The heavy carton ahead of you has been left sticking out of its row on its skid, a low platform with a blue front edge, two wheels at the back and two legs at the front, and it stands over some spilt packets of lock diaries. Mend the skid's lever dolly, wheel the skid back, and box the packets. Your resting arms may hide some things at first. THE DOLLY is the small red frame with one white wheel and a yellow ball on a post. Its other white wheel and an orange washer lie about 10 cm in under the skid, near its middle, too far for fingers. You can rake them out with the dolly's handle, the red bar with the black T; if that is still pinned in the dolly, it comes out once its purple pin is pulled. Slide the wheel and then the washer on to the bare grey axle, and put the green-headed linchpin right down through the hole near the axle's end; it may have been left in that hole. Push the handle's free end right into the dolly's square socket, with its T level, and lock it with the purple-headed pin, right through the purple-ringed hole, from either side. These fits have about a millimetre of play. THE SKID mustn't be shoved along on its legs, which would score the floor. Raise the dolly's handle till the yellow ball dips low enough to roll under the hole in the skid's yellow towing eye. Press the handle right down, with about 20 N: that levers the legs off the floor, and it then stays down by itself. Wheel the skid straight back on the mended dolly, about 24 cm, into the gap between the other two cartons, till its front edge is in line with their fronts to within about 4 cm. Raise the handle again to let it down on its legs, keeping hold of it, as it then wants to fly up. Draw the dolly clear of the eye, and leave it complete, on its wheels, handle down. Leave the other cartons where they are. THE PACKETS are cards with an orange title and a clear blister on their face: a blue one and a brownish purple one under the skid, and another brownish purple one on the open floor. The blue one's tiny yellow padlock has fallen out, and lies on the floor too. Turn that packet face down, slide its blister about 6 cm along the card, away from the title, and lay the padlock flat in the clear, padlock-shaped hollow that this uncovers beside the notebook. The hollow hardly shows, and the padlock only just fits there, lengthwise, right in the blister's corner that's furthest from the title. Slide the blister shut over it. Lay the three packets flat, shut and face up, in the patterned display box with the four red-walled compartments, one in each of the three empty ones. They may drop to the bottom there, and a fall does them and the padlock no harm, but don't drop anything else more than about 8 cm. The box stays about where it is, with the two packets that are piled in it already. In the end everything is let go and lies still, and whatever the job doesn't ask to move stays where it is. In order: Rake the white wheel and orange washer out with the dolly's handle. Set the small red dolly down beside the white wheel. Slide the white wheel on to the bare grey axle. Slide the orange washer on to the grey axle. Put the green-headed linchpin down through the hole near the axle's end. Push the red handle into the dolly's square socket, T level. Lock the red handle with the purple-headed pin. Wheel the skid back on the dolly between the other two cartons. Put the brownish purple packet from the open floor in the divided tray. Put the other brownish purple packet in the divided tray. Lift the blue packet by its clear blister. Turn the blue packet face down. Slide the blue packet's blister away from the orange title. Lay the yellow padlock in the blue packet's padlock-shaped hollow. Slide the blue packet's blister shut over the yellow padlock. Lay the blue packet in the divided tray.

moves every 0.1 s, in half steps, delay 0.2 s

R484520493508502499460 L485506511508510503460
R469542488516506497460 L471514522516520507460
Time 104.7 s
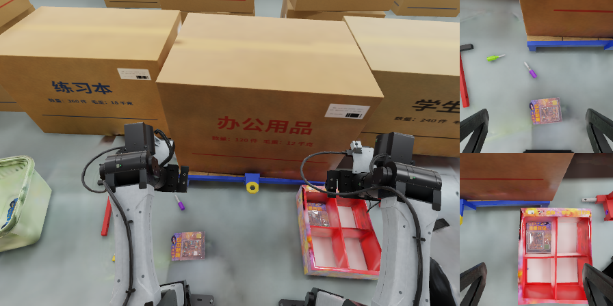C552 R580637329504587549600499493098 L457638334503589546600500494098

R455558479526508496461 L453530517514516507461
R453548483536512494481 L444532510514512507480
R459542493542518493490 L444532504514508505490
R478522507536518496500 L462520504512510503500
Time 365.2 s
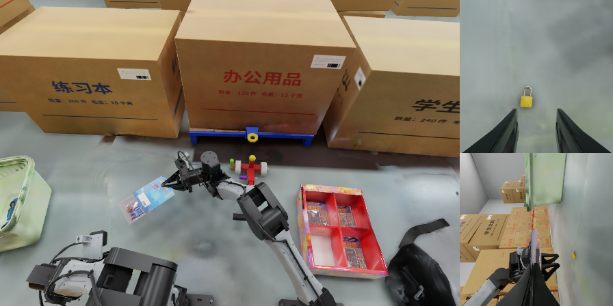C552 R439680354404499471500600499002 L405698299497582557598493516039

L494518504490518505500
L492518505490518507500
L498516504492516505500
L502512504496512502500
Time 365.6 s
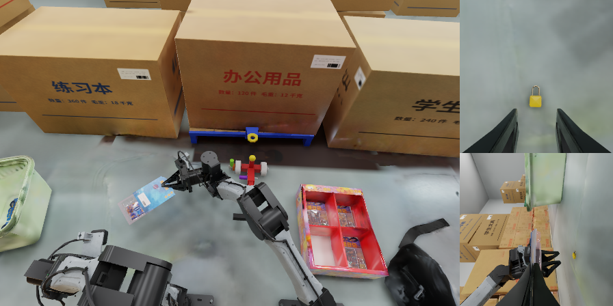C552 R439680354404499471500600499002 L402699299496586551600499508039

L504510504500508498500
L508510503502506496500
L508508505502504496500
L510508505502504496500
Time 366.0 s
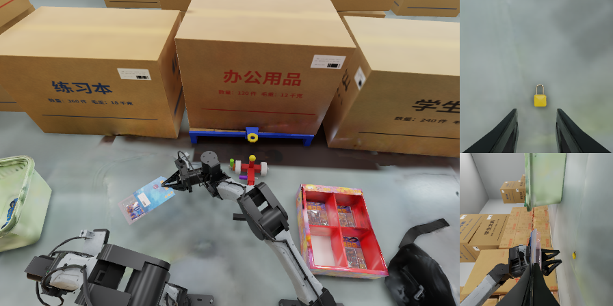C552 R439680354404499471500600499002 L401700299496587549600502505039

L510506505502504496500
L508506503
L506504502
L506502502
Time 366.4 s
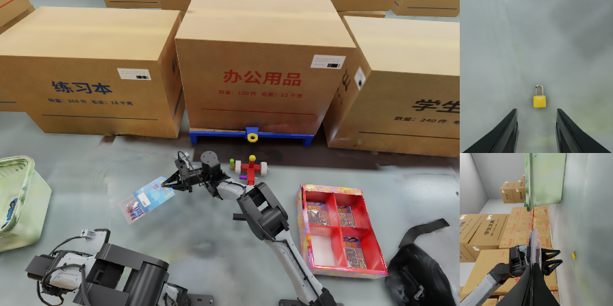C552 R439680354404499471500600499002 L402701299497587549600501503039

L504500502
L504500502
L504500502
L504500502
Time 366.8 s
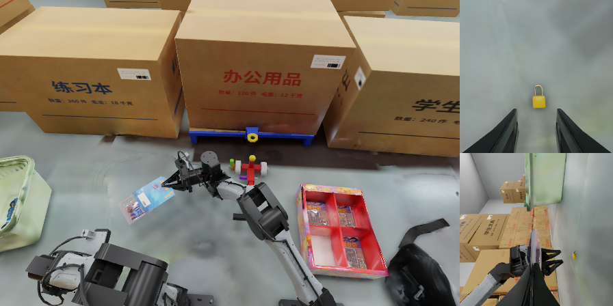C552 R439680354404499471500600499002 L402701299498587549600501503039

hold
hold
hold
hold
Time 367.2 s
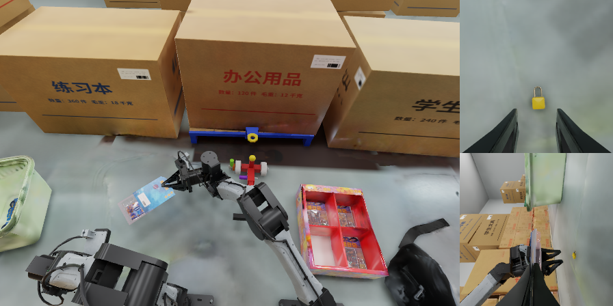C552 R439680354404499471500600499002 L402701300498587550600501502039

L504502498
L492512503502490502500
L480520505502482506500
L484532505502484504500
L488534505502488504500
L490534503500492504500
L492526503
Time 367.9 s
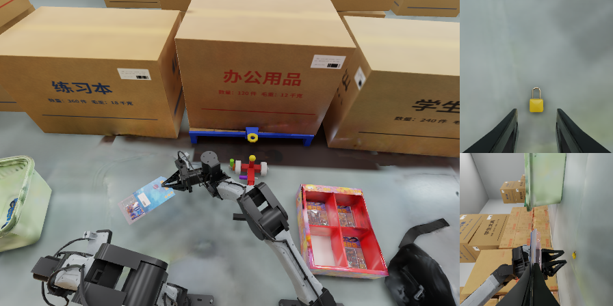C552 R439680354404499471500600499002 L402705300496586550600500508039

L492520503
L490518501498498504500
L494520500
L496522498498500500500
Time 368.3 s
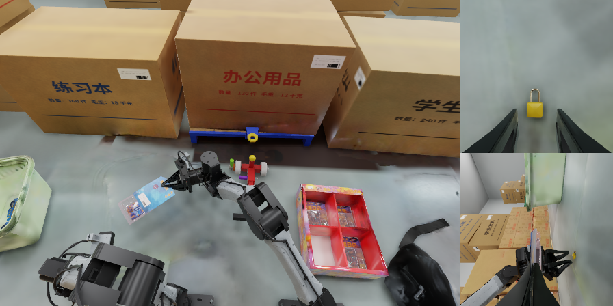C552 R439680354404499471500600499002 L403708300495586550600500509039

L498522498
L498520498498500500500
L498514498
L496508498
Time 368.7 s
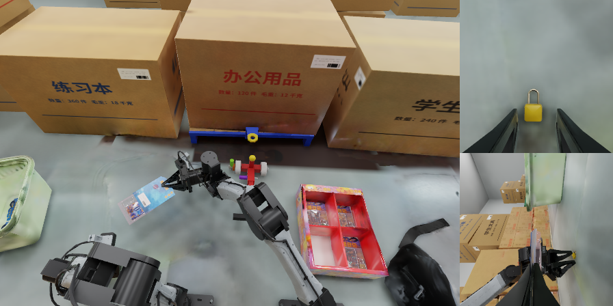C552 R439680354404499471500600499002 L403711300496586550600499509039

L494506498
L496504498
L496504498
L498504498
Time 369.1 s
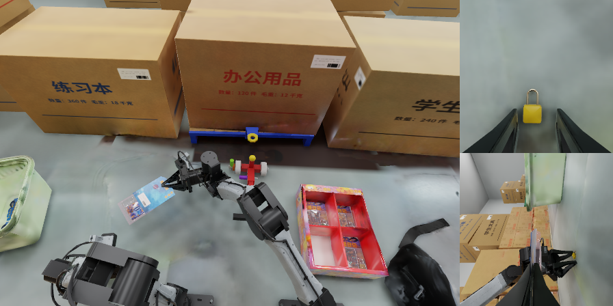C552 R439680354404499471500600499002 L403712300496586550600499509039

L498504498
L500504498
L500504498
L500504498
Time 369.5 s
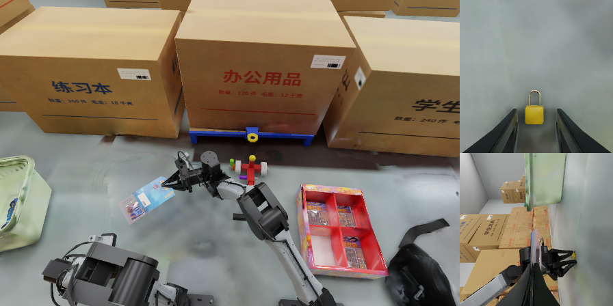C552 R439680354404499471500600499002 L403712300496586551600500509039

L500504498
L500504498
L500504498
L502504498
L502504498498500498460
L502504498498500498460
L502504496498498498484
L502504496498498498485
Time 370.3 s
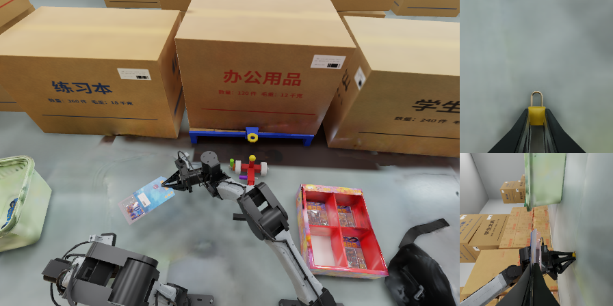C552 R439680354404499471500600499002 L402712300495586551600500509016

L502504496498498498485
L504504496498498498485
L532490492495508488490
L559478486493516480490
L555478486493516480490
L549442479497526488490
L530404472504538498490
L512378463508546505490
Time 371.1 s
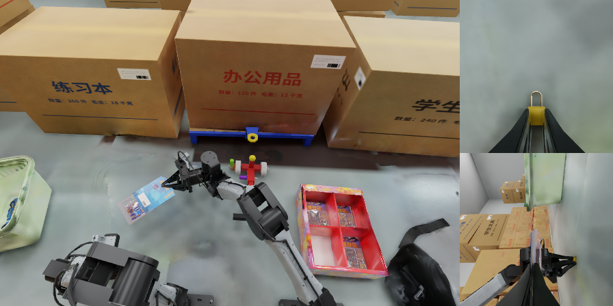C552 R439680354404499471500600499002 L409712298506588547600493502015

L497366456513550511490
L512376461512552507490
L528384468510554499490
L536398496508554495490
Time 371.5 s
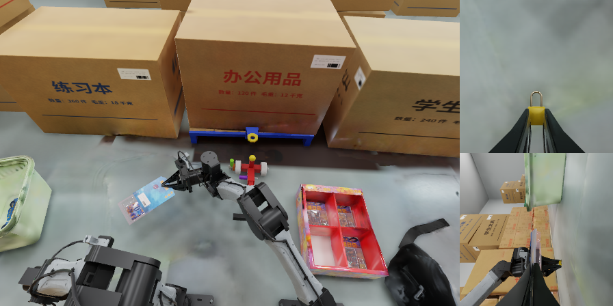C552 R439680354404499471500600499002 L406698292510588546599497485015

L535408516507550492490
L533428546505542492490
L529440570506536494490
L525450575504526496490
